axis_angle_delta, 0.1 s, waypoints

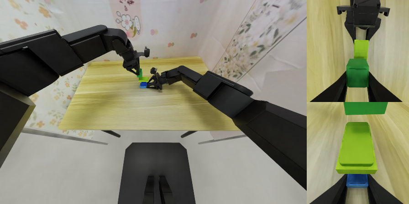R 616 62 16, 0 88 -47, 100 0 0, 30. L 622 116 125, 2 -29 -96, -100 -2 -1, 30. Base. Camera 220 24 466, 50 0 -86, 0 -100 0

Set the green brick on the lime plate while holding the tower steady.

right position: 0.0 0.0 0.0; rotation: -0.85 0.53 -0.02 0.2; gripper: 2.5
left position: -0.1 -0.4 -0.2; rotation: -0.29 0.69 0.67 0.8; gripper: 2.4
base: 0.0 0.0 0.0
